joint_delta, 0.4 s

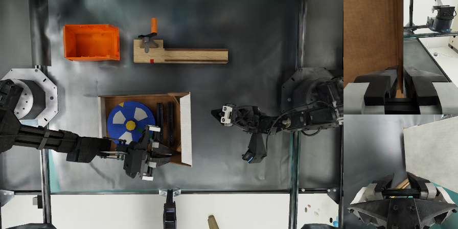R joints 20 -17 59 -63 21 -6, -45 -154 96, 10 65 -75, 10 74 66, 44. L joints -25 17 38 157 45 -166, -165 -15 127, -14 -97 -21, -99 15 -2, 3. Camera -22 5 864, -3 -1 -100, 0 -100 1

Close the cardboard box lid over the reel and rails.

R508599467274452681501 L500500500500500500498
